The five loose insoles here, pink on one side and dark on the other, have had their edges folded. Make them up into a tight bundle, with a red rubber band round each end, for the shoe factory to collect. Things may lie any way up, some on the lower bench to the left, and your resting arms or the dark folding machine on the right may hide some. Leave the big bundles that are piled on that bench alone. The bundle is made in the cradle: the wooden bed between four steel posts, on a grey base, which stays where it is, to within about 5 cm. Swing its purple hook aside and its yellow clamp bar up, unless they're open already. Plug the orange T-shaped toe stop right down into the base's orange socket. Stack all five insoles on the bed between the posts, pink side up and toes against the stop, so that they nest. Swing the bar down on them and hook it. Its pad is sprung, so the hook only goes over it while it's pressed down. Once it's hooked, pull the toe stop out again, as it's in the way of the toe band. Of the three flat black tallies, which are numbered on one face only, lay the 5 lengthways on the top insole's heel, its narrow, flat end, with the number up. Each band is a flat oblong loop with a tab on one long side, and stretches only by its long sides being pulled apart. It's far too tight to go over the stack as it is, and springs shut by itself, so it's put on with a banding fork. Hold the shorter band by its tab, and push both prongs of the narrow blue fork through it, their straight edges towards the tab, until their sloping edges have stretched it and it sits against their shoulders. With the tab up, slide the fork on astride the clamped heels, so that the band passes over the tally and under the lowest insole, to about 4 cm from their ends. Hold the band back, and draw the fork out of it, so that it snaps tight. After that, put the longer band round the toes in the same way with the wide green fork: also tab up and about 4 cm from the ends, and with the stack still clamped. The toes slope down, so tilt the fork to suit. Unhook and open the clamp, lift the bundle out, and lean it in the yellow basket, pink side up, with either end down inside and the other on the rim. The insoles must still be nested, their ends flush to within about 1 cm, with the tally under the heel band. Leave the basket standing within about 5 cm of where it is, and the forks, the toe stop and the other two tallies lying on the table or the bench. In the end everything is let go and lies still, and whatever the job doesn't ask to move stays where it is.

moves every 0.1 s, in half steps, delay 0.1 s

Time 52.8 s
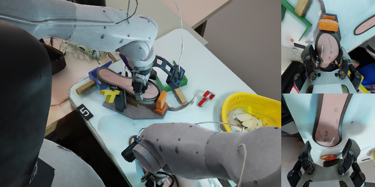C558 R518733322510599499571494570103e550609290 L503712390506600500469502405080e437608365

R500500504502500499460 L501504502500502500514
R500500504502500499460 L500502500500502500510
R499500503500500500460 L498502501500500500508
R498500501500500500460
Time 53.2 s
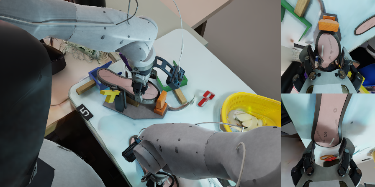C558 R518733322511599499571493570078e550610290 L503712390506600500468502405090e437608365

R498500501500500500460 L498488501
R498500501500500500460 L498474501
R498488501 L497454502
R498474501 L494444499497498499500
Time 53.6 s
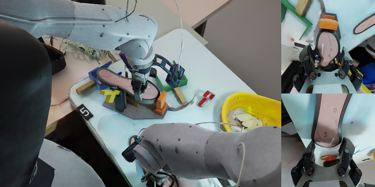C558 R518733322511599499571493570078e550609289 L503709390506600500468502405090e436606365

R497452507 L488440496493492497500
R495440510504500502490 L481440495491488496500
R488434519507500503490 L465446489482476494500
R485432521507502503490 L453452485476468491500
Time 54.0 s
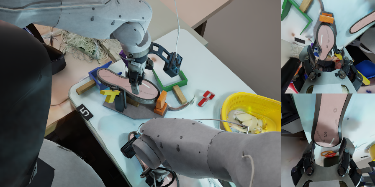C558 R517724322509600499571494570078e551604285 L500698388509599494476496403090e429600365

R475422532510502505490 L436456481469460488460
R468414539514502508490 L429456476464454487460
R465402554517502508490 L422460477462452488460
R464396563517502508490 L422464477461452487460
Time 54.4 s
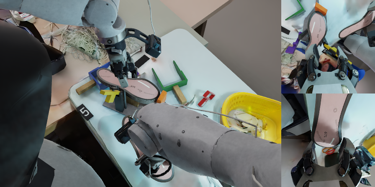C558 R512709328505600505573493568078e550598278 L488688384522594476503474403052e411594369

R479396576520500509490 L423470475461450487460e368506507
R491402581519496507490 L423476475461450487468
R512420584514492503490 L425482471461452487486
R523436587510486501490 L424486472461452487500
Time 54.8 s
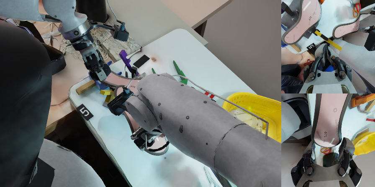C558 R509689343499599516571490570078e549595275 L471682379545581461534445424000e381597368

R526464592503480498490 L424492472460450485500
R520484593498476497490 L427496473460450485500
R501506603493472493490 L435502475464456487500
R485518613490470492490 L443504477467460488500
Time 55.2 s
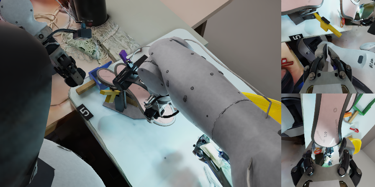C558 R513685361499599515557489581078e543599285 L457681374565565461549424456000e356608361

R464534612488468491490 L458504481475470490500
R458542611488470491490 L469504484481480493500
R454546597489474493490 L486500492491490496500
R458544585491480494490 L498498497497496495500e485538488
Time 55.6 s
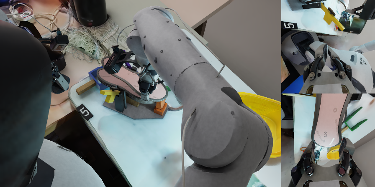C558 R507691379502600506539493592078e531608304 L450682372574557464551418474000e342622353

R469546559493488497490 Le495516496
R478552540496492498490
R494546520
R495538508
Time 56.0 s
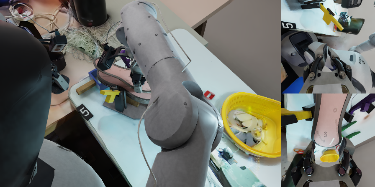C558 R502701390505600502530497595078e520621315 L450682372575555465550417475000e340626351

R499518503
R498506501
hold
hold
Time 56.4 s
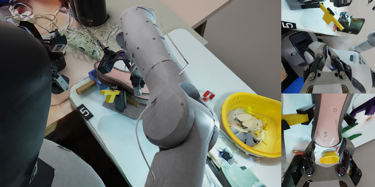C558 R502705390505600502530497595078e519624316 L450682371575556465550417475000e340626351

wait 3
R503508501501500497490 Le504490502
R509516499504500495490 Le504490502
R510526496
R507530493
R505526497
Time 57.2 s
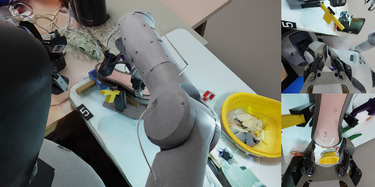C558 R503708390507600504530494595078e520624316 L450682371575556464550417475000e340625351

R502524496
R502512499
R503508498
R502502499499500498514
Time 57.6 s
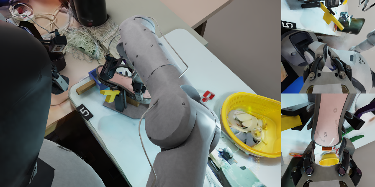C558 R503711390507600504530494595078e520626316 L450682371575556464550417475000e340625351

R502500499499500498510
R502500499500500500508
hold
R499486498 L512500493
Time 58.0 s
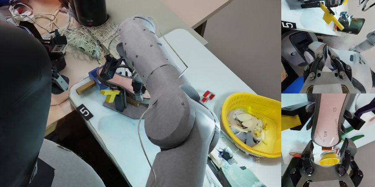C558 R503712390508600504530494595088e520625316 L450682371575556464550417475000e341623352

R499472498 L525500487
R501450497503502505500 L541506475
R502440496505504511500 L551508468
R507436493513510525460 L564510455
